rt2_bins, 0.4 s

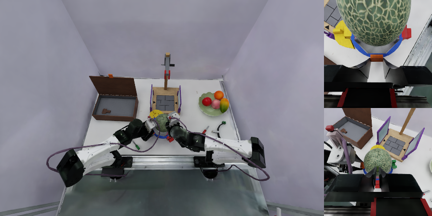R 188 -24 211, 81 46 -38, 49 -87 -1, 9. L 179 83 98, 41 -70 -59, -86 -50 0, 40. Camera -132 25 973, 50 -2 -87, -1 -100 2

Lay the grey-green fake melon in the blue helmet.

0 128 128 108 128 128 128 255 128 128 128 128 128 128 255
